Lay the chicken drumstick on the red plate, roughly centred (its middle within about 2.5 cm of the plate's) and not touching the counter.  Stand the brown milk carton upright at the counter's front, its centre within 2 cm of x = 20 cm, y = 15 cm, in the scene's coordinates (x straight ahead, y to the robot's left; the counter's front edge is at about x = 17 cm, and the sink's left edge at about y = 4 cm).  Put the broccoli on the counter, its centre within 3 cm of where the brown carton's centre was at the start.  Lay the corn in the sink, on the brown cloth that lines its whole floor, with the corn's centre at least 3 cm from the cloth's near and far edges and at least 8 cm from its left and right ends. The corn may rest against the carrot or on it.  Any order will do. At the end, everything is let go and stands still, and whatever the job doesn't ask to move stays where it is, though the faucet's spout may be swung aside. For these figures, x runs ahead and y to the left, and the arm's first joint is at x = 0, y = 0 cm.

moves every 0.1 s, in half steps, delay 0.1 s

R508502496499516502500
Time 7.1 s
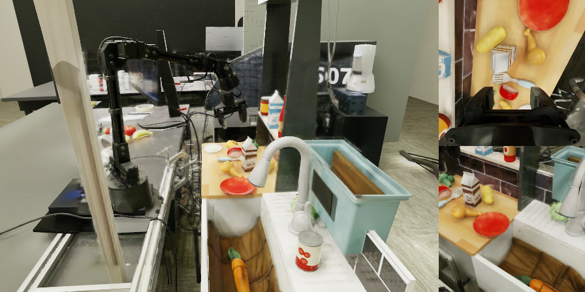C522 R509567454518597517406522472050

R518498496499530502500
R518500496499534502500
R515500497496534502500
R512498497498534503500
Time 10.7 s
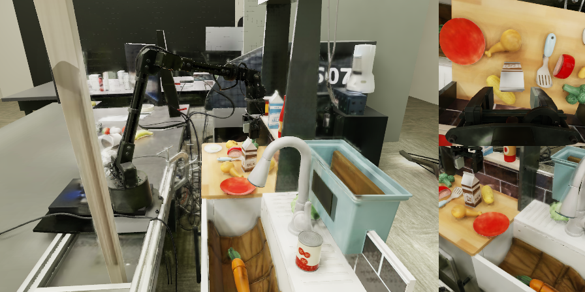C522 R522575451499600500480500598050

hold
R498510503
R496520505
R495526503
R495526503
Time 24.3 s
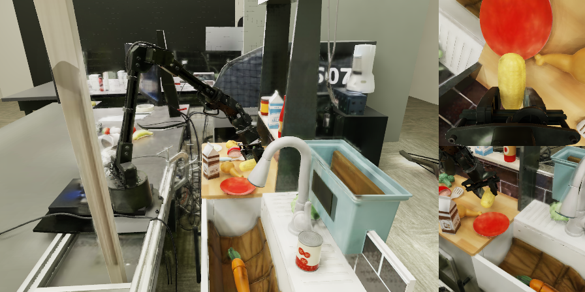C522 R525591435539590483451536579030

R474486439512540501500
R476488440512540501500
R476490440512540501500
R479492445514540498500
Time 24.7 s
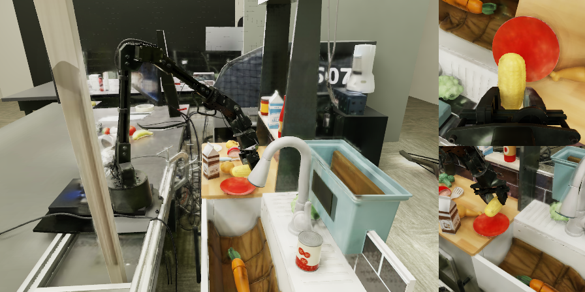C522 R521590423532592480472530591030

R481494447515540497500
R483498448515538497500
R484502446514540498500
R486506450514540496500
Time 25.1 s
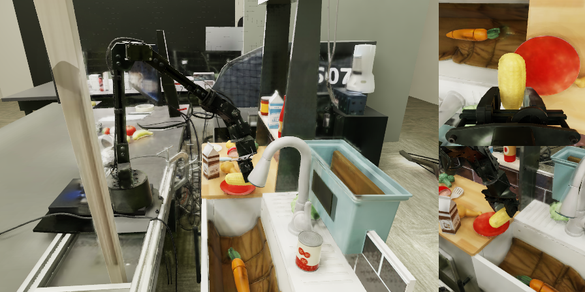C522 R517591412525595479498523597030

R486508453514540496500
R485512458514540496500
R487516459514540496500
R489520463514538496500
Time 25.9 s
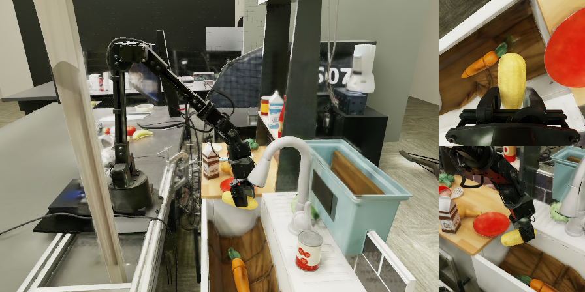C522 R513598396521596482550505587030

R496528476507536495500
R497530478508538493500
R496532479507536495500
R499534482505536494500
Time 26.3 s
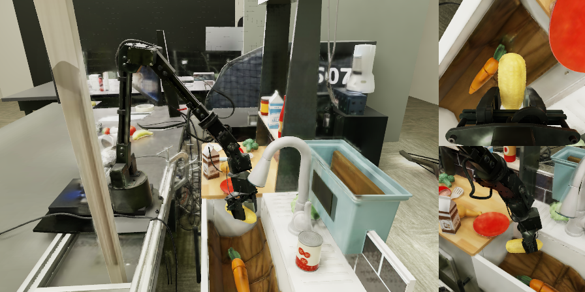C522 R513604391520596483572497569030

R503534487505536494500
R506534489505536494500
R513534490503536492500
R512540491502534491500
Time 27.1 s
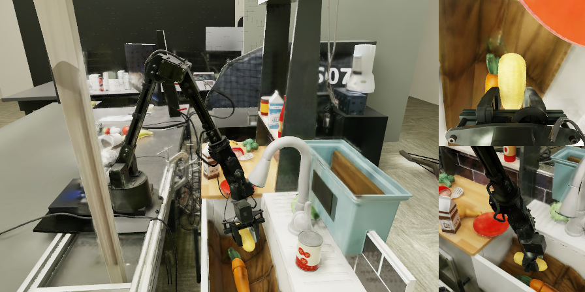C522 R514619387518596478595489528030

R508520503501506498500
R505516504500504497500
R506512505500504497500
R506512505
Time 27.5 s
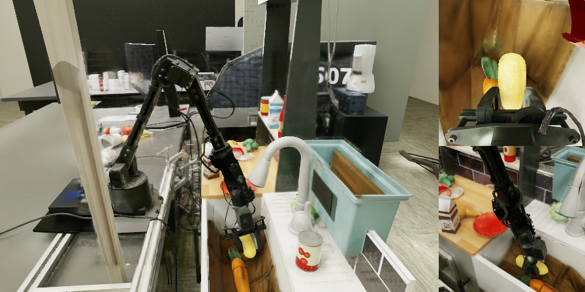C522 R514623386517596477597488523030

R506512505501504496500
R508512506
R508506506
R506500505
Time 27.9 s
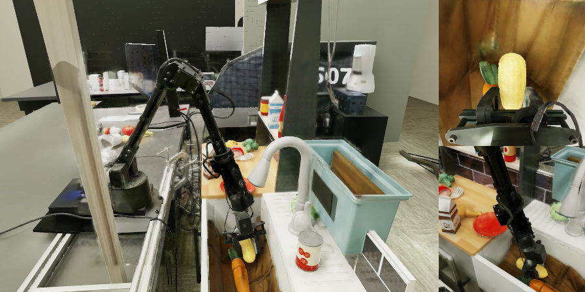C522 R514626386517596476597487519030

R508494506
R508494506
R506494505
R508494506
R506496505
R503496502
R503498502
hold
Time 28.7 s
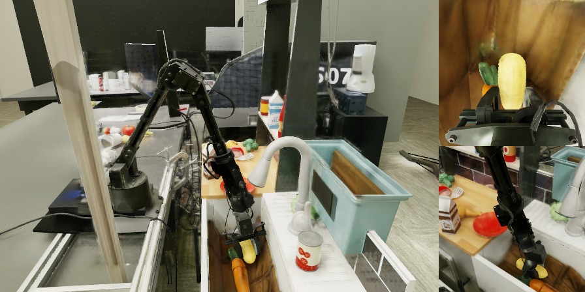C522 R514626386517596477597487519030

R504504501
R506510502
R508512503
R502512504
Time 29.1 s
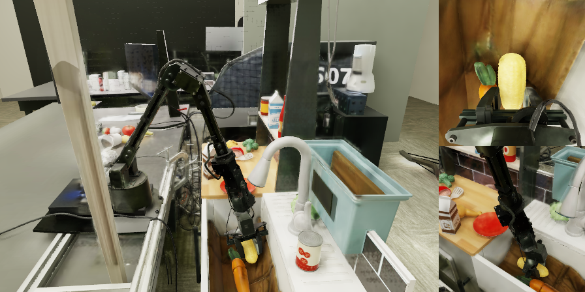C522 R515627386518595477597486519030

R502512504
R502512504
R502510504500498500514
R500506503502498501508
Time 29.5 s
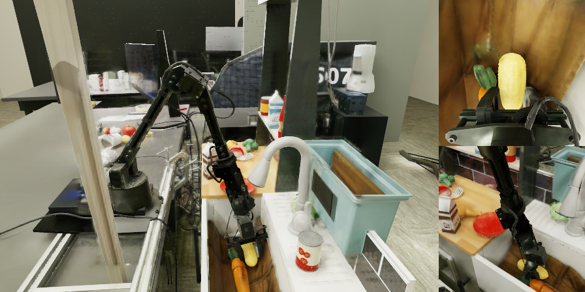C522 R515628386518595476597486518032

R502504504
R502504504
R502504504
R503502502
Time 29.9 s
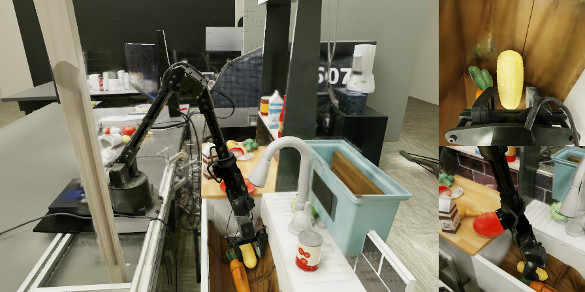C522 R515628386518595476597487520038

R502504504
R502502504
hold
hold
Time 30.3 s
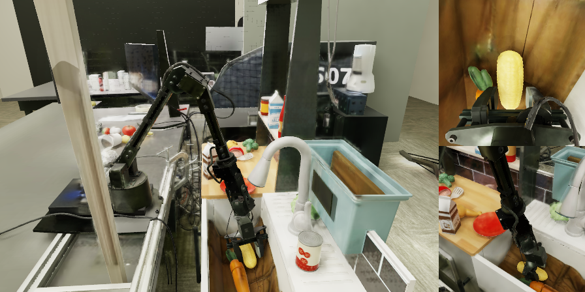C522 R515629386518596476597487519038

hold
hold
R486474504499500502500
R471446505498502503500
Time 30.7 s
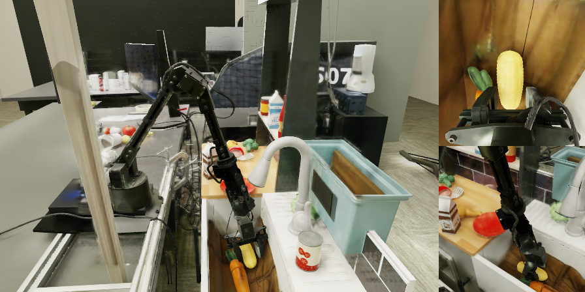C522 R515629386517596477597487519038

R470420515496498505500
R485398526498494503500
R502388542499490504500
R512386546498488506500
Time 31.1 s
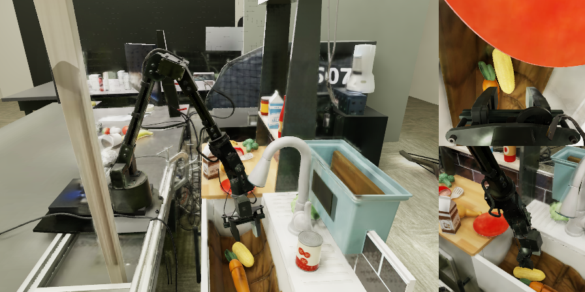C522 R512612392513597478597492523038

R511400554498484509500
R510410561500482510500
R501432570499482517494
R497444574498482519494
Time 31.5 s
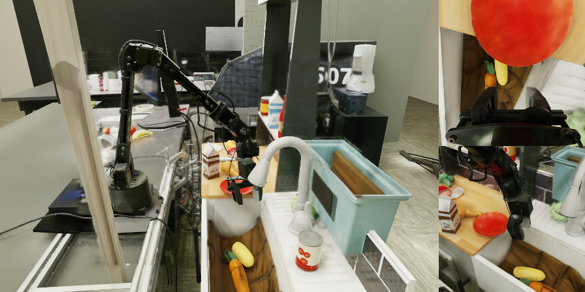C522 R515597402508597478595499533037

R490462577497482520500
R487474574498482522500
R485484567498484522500
R485490564497486520500
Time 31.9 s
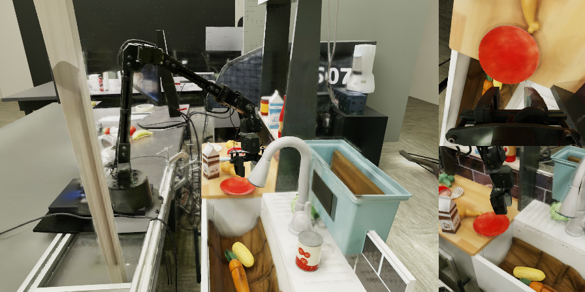C522 R516589416501598479590509543032

R482494568495484522500
R483492570497484520500
R484498569495484522500
R484500562495484519500
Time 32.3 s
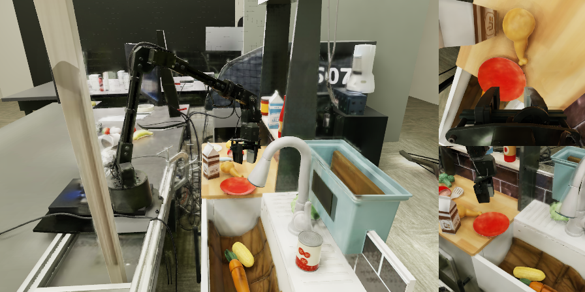C522 R515586430492597477583519552032

R486504550496486518500
R486504530497492513500
R488508518496494512500
R488512516494494511500
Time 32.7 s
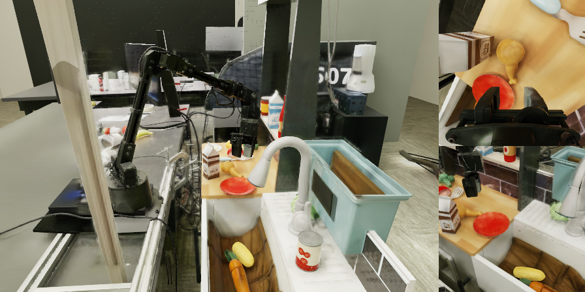C522 R515587440487596476577525559032

R489510511495496509500
R486512502497498508500
R488514493498500506500
R487516490498500506500
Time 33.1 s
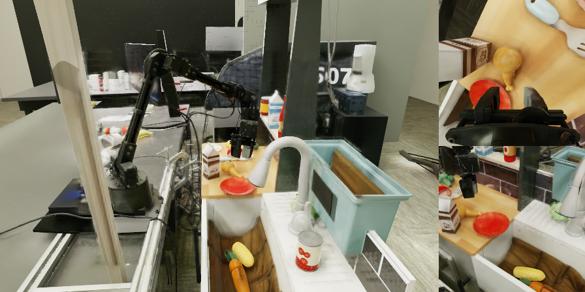C522 R514589443485595474575528560032

R486514489498500506500
R487516490498500506500
R487516490496500505500
R487514490
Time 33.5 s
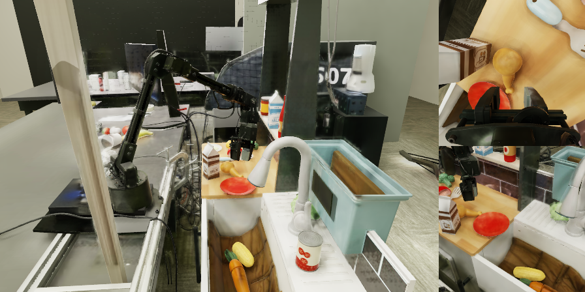C522 R513591442485595474574528561032

R490508490
R492504491
R491502493
R492502491
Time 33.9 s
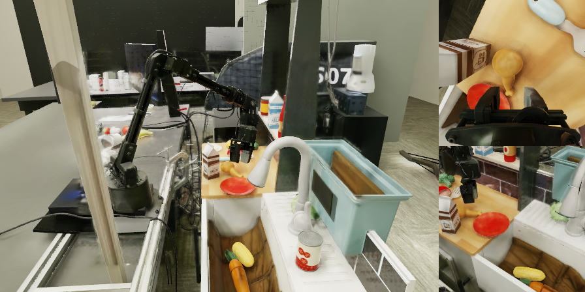C522 R513593442484595474574529561032

R492502491
R491502493
R494500495
R498498496
hold
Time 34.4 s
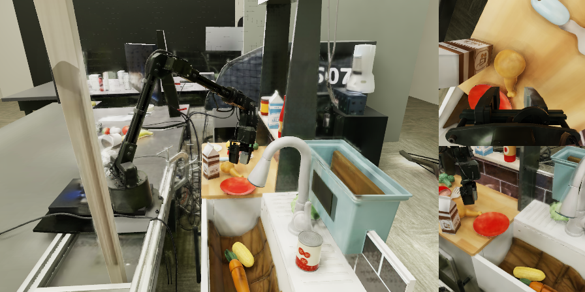C522 R512593442483595473574530561032

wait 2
R497510495
R496520492
R496526489
R497522490
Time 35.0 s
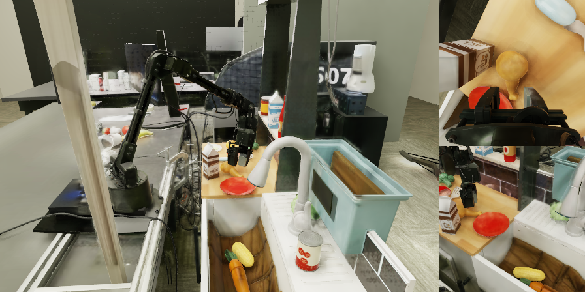C522 R511595441483595473573530561032

R499516492
R501514493498502499500
R501516493
R501516493
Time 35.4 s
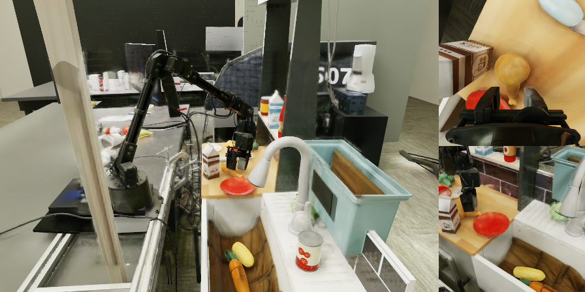C522 R510598440483595473573530561032

R501516493
R501516493
R499512494
R501506496499500502494
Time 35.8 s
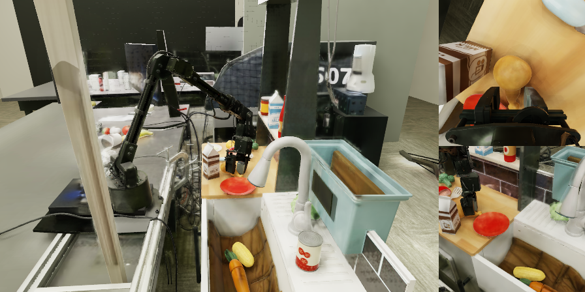C522 R510600440483595473573530562032

R504504495500502500494
R504504495500502500488
R504502495498500499488
R504502495498500499488
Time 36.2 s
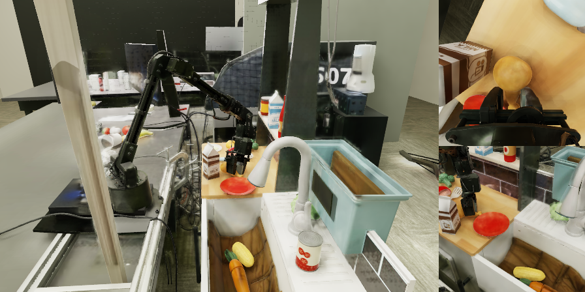C522 R510600440483595473573531561022

R502502497500502500488
R504502498500502500489
R502502497500502500494
R501502498500500500494
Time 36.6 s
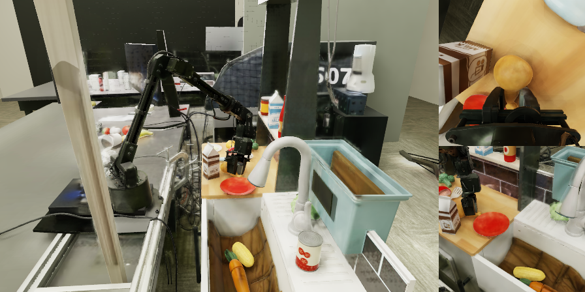C522 R510600440483595473573531561019

R501502498500500500494
R501502498500500500504
R505474509
R509446520504498498500
R513446513502496497500
R514454501501494496500
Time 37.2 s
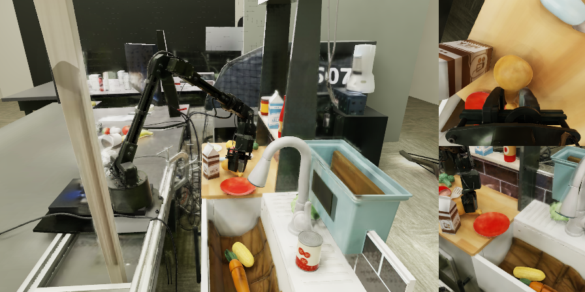C522 R511598440482594472573532561019

R517464491501486498500
R522468479501478498500
R520480468501472498500
R519488464501466498500
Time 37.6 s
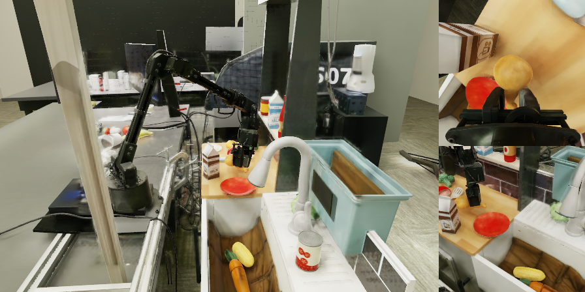C522 R514594438485595471565532569019

R513492467500464497500
R506494469500464497500
R501490473501462498500
R498488473502462497500
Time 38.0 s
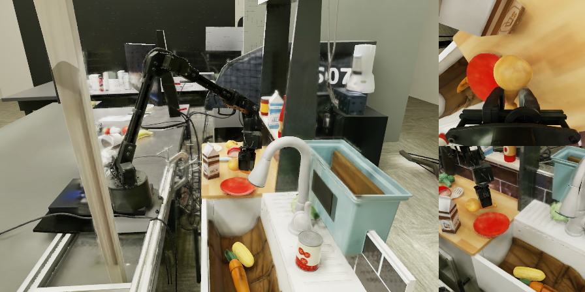C522 R517594431492594468545532583019

R495490471501462496500
R492490471500464497500
R490492471501468498500
R490494474501474498500
